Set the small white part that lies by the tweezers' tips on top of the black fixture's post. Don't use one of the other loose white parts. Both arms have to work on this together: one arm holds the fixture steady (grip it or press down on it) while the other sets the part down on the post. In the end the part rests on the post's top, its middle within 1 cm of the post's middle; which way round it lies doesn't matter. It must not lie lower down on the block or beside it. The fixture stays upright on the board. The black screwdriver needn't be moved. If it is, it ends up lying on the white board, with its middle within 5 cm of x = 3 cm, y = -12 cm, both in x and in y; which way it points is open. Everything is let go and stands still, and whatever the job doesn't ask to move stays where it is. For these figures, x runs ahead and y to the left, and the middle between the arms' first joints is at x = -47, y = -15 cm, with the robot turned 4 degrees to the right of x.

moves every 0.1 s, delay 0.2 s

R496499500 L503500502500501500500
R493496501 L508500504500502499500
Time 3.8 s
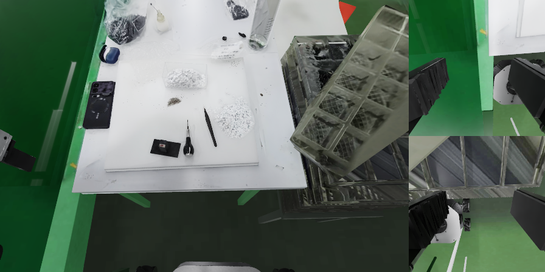C565 R627604280501600503600499500072e634587240 L407604284502600500600498494072e397587247

R478491499502499500495 L522500512503507498495
R464486498504499500495 L534500519504512496495
R449483499507498501494 L546500526506520494494e504494508
R439482499509497502494e465496514 L554499531509526492494e502494509
R435483498511496502494e462497510 L555499531511531491494
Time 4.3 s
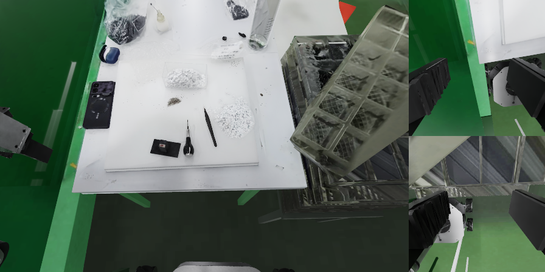C565 R615601278501600505600499500067e626587243 L418604291507600505598494481067e400586249

R435485498513495501494 L557500531512534489494
R434488497514495502494 L556501530512534489494
R433490496514495502494 L555501529512534489494
R433494496514495502494 L555503528511534489494
R434496496515494503494 L555505529511533490494
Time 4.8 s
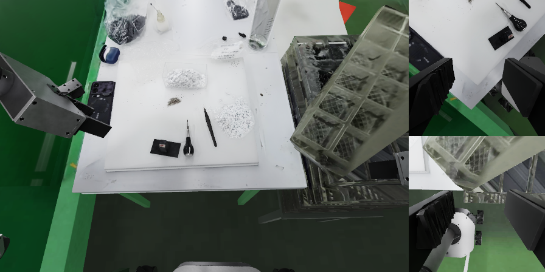C565 R581594277497597525600501506056e605586245 L449603308534593515566488426056e402583254

R434500494515494503494e475505485 L554507529510530491494
R434502493515495502494 L553508529509527491494
R434506493515495502494 L553513529506519493494
R435509493515494502494 L552517529504512496494
R436513493514495502494 L547524526502507499494
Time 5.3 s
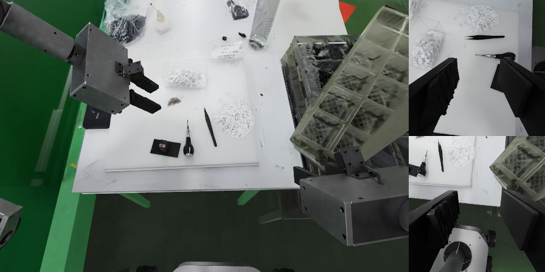C565 R545594276490586551599503514046e590588239 L477607325556582507515498401046e409577261

R437515493513495502494 L541529523500502500494
R439520494512495501494 L528532514499500500494
R440523496511496501494 L518532507499500500494
R446527499509497501494 L510526503500501500494
R451529501508497501494 L505518500500501500494
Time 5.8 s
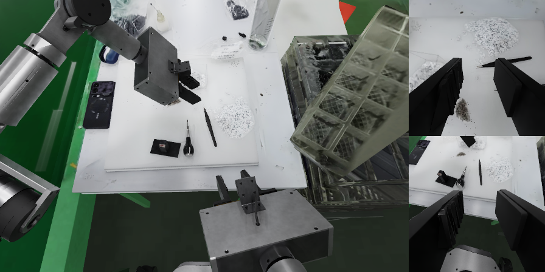C565 R512602275483570569597501523035e581590229 L497621336559580504507500400036e424569268

R464528505506498501494 L503510498
R474527508503498500494e492496498 L502505498
R485521508501499500494e495497501 L501502499
R492514508501500500494 L501501499
R496508505501500500494 L501501498
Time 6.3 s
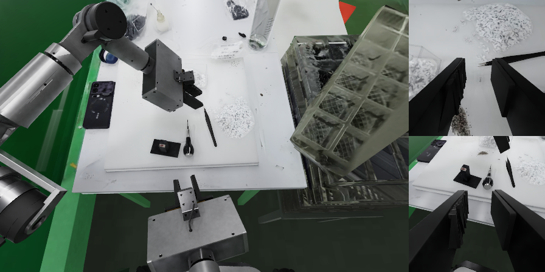C565 R492617277480562576597499526025e575589225 L498629337559581504506500400030e427568268

R498503503500500500494 L502500498
R498500501500500501494 L502500498
R499499501500499501494 L502500499
R500499500500499500495
R499499500500500500495
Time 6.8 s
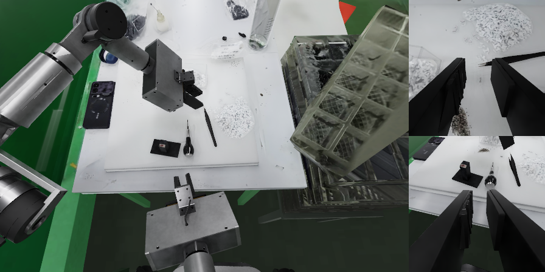C565 R490620279480562576597500526015e574588226 L498628337559581504506501400030e427568268

R498499500500500500495
R499499500500500500495
R500499500500500500495
hold
hold
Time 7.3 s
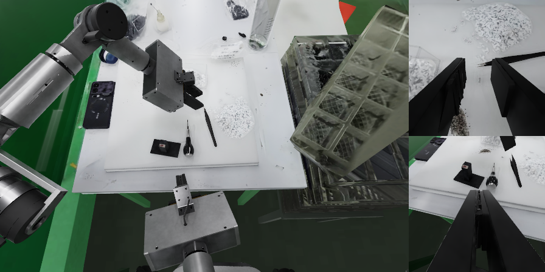C565 R490620279480562576597500526000e574588226 L498629337559581504506500400030e427568268

hold
R500500500500500500507 L499501499500500500495
L499502499500500500495
L499505500500500500494
L499509500500500500494
L500511500500500500494
L501512499500500500494
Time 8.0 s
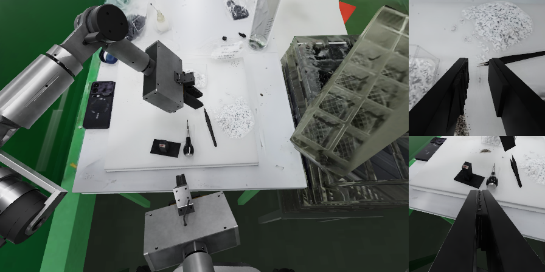C565 R490620279480562576597500526000e574588226 L498630337559581504506501400022e427568268

L501510499500500500494
L500507500
L500504500
hold
hold
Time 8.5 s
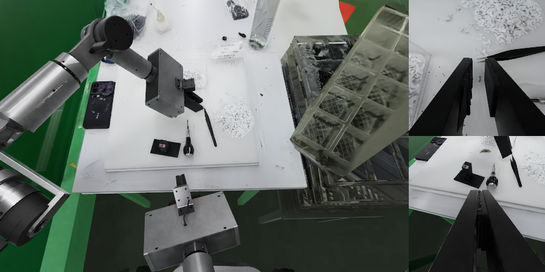C565 R490620279480562576597500526000e574588226 L498635337559581504506501400014e428568267

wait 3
L500501500
L500502500
L500503500
L499502500
L500502500
L500503500
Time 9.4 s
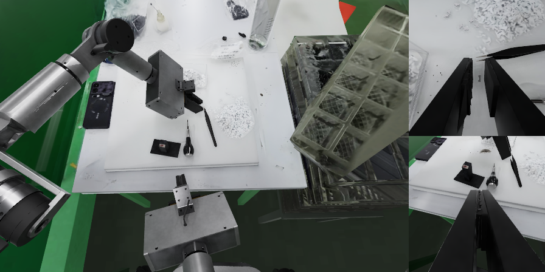C565 R490620279480562576597500526000e574588226 L498636336559581504506500400014e428568267

L500503499
L500500500
L500500500
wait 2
L500500500500500500495
L500500500500500500495
L500501500500500500495
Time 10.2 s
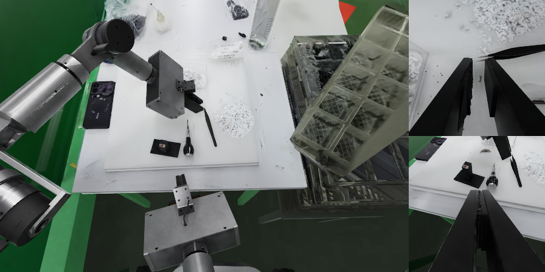C565 R490620279480562576597500526000e574588226 L499636337559581504506501400012e428568267

L500500500500500500495
hold
hold
hold
hold
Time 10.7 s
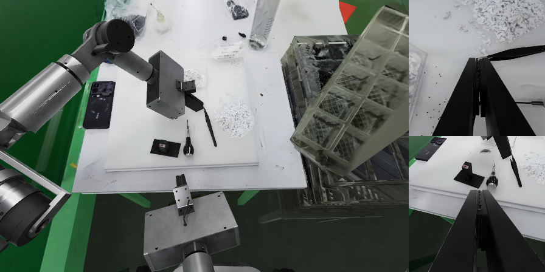C565 R490620279480562576597500526000e574588226 L499636336559580504506501400002e428568267

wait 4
R500501502 L500498500
R499501503 L500496500
R498502507 L500487499
R497502511e499500498 L499479498
R496504515e498500498 L495474493
R495506517 L491472488
R495507518 L487477481500496500500
R494507519 L485481477500492500500
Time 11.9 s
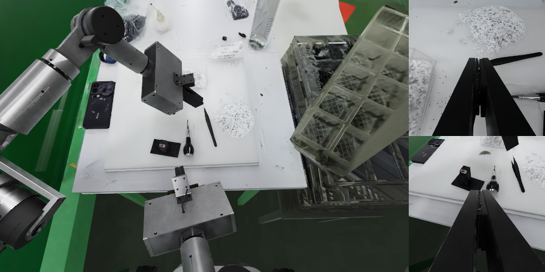C565 R489622285480562576597500526000e574587227 L498626334560580504506500400002e425572265

R495508518 L482488472500490500500
R495508518 L481491472500489500500
R495510517 L480496470500489501500
R496510517 L481497470500489500500
R496511515 L482501471500491500500
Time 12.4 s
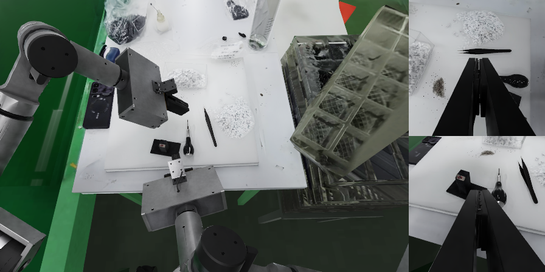C565 R486626294480562576596499526000e572585230 L488617322558580514523500403002e415584253

R496511514 L483504473500493500500
R497509511 L487508478500496500500
R498508509 L490510482
R499507506 L493510488
R499506503 L496509494
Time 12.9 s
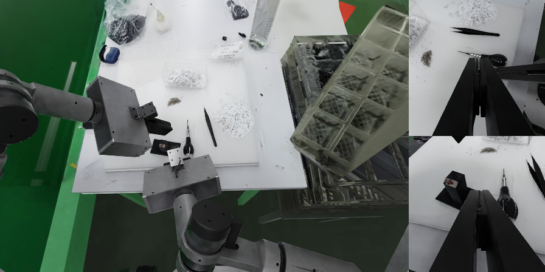C565 R484632302480562576596499526000e570582233 L479619309555580522536501407002e408593239

R499503502 L499505497
L500502499
Le495499502
Le495498502
hold
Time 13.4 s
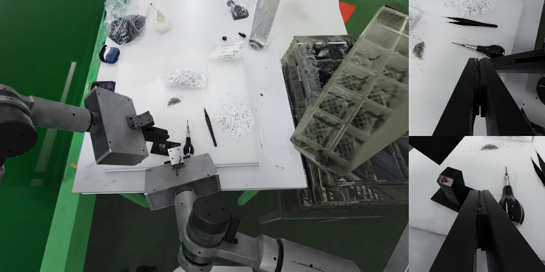C565 R484634303479562575596500527000e570582233 L478622306555580521536500407002e406595236

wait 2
R500501500500500500500
hold
R500502500
R500502500
R500503500
R500504500
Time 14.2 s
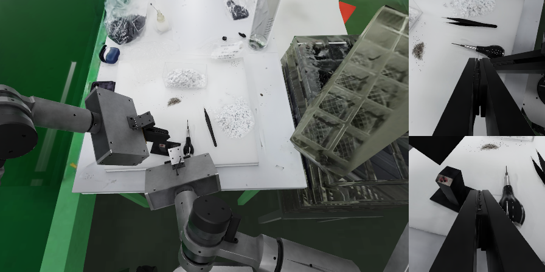C565 R484634303479562575596500527000e570582234 L478622306555581521536500407002e405594236

R500503499
R501502499
R500502499
hold
hold
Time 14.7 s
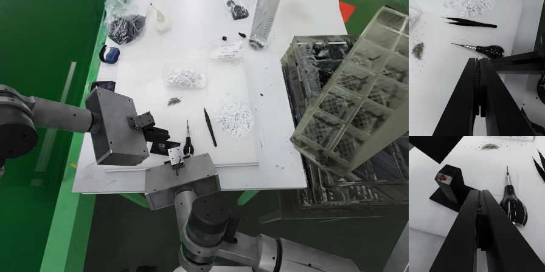C565 R484634303479562576596500527000e570581234 L478622306555581521536500407002e405594236

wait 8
L500502499
L500503499
L500505500
L500507500
L499505500
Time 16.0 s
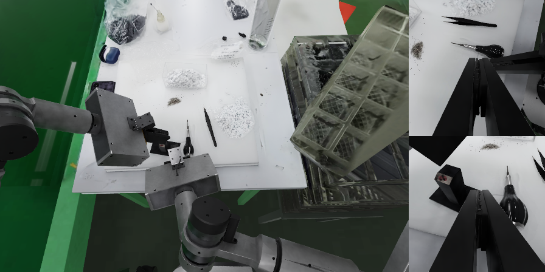C565 R484635303479562576596500527000e570581234 L478622306555580521536500407002e405595235

L499503500
hold
hold
hold
hold
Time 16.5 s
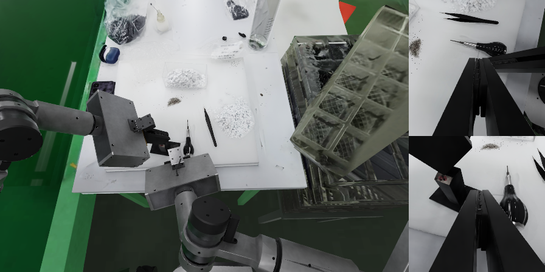C565 R484635303479562576596500527000e570581234 L478624306555580522536500407002e405595235

L501500500
L501501499
L501501499
L501502499
L501502499
L501502499
L501502500
L500502500
L500502500
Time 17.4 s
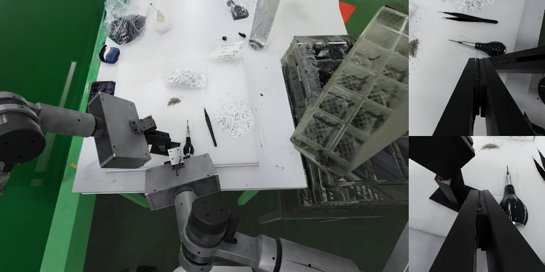C565 R484635303479562576596500527000e570581234 L478625306555580522536500407002e405595234

L500500500
L500500500
L499500500
L499499499
L499498499
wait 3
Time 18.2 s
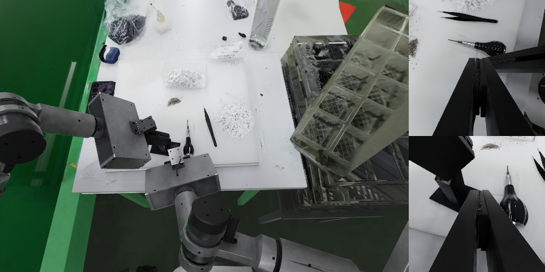C565 R484635303479562576596500527000e570581234 L478625306555580522536500407002e405595234

L501500500500500500510
L500500500500500500510
hold
hold
hold
hold
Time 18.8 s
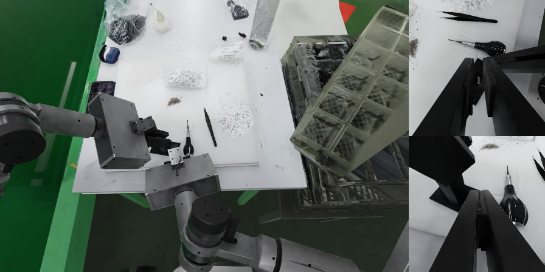C565 R484635303479562576596500527000e570581234 L478625306555580522536500407011e405595234

L500499500
L500498500
L500495500
L500492500
L500488500
L500486500
L501487501
L501489501
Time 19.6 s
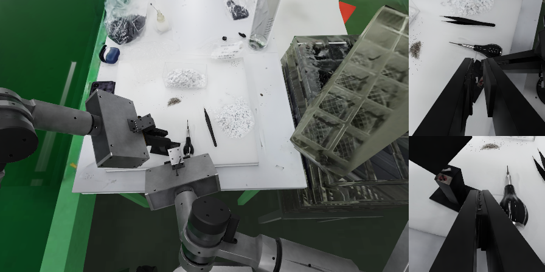C565 R484635303479562576596500527000e570581234 L478622305555581521535500406011e405595235

L500494501
hold
hold
hold
R500497500 L499497499
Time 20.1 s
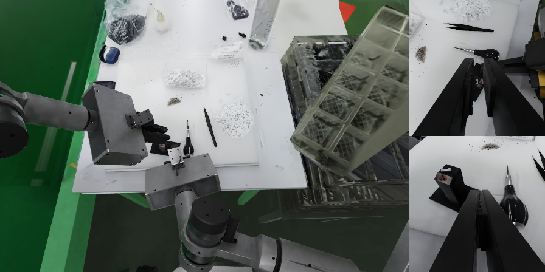C565 R484635303479562576596500527000e570581234 L479618305555581521535501406011e405594237

R500494500 L498495499
R501484496 L490487496
R502475493 L482481493
R504473483 L472480490
R508474473e506513483 L465481487
R508479470e505514478 L465486487
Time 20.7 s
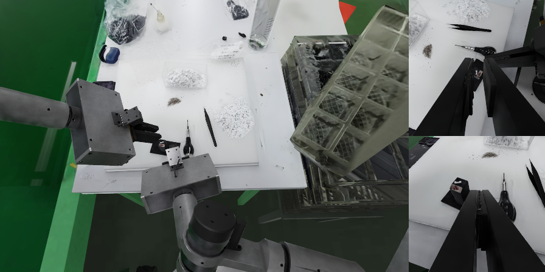C565 R484627300479562576596500527000e571582233 L473612303555581521535500406011e402593238

R508486470 L468490488
R506490478 L476494491
R504493484 L482496494
R502495491 L490498496
R500497496 L495499498
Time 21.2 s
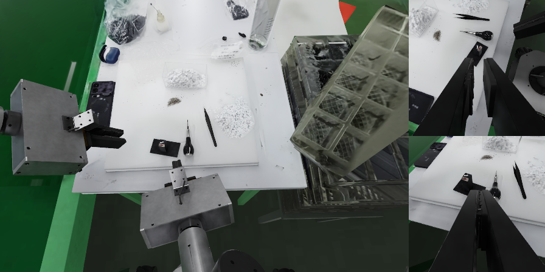C565 R488619286479562575596501527000e573587227 L457606297555580521536500407011e393593235

hold
hold
hold
hold
hold
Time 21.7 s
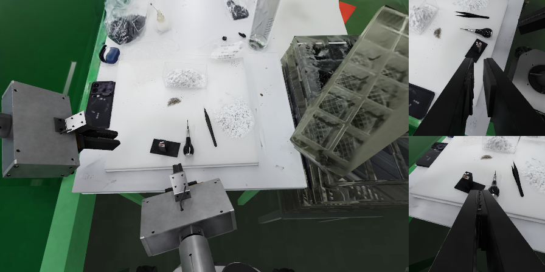C565 R488618285479562576596500527000e573587227 L455605296555580521536500407011e391593234

hold
hold
hold
hold
hold
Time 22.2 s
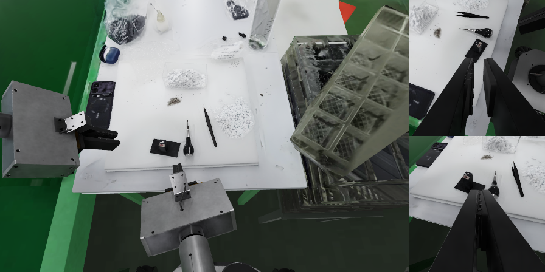C565 R488618285479562576596500527000e573587227 L455605296555580521536500407011e391593234

hold
hold
hold
hold
hold
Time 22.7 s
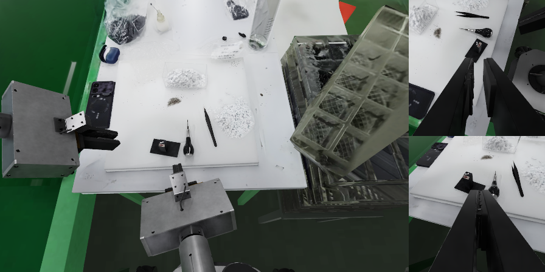C565 R488618285479562576596500527000e573587227 L455605296555580521536500407011e391593234

done
